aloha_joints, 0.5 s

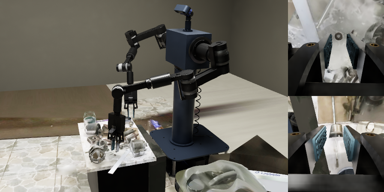R joints -24 65 -83 77 51 -16, 403 -14 77, 13 43 -89, 95 -30 -1, 27. L joints 14 80 -27 100 -72 126, 608 321 44, 11 7 -99, 57 -82 0, 24. Camera 951 1737 894, -32 -88 -34, -94 34 0
[0.249, 1.392, -0.468, 1.752, -1.253, 2.205, 0.28, -0.426, 1.126, -1.447, 1.347, 0.897, -0.282, 0.32]

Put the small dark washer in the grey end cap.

[0.260, 1.410, -0.433, 1.747, -1.239, 2.221, 0.30, -0.403, 1.133, -1.465, 1.313, 0.936, -0.186, 0.34]
